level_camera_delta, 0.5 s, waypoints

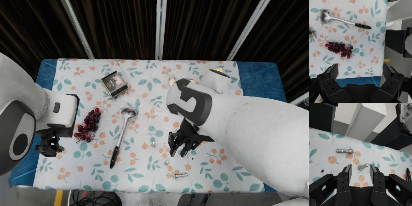R 95 772 123, -31 76 -58, -92 -39 -2, 36. L -249 562 143, -1 100 -3, -4 -3 -100, 85. Camera 869, 1 92 38, 100 -1 0

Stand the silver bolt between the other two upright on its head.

R523489484537456536499
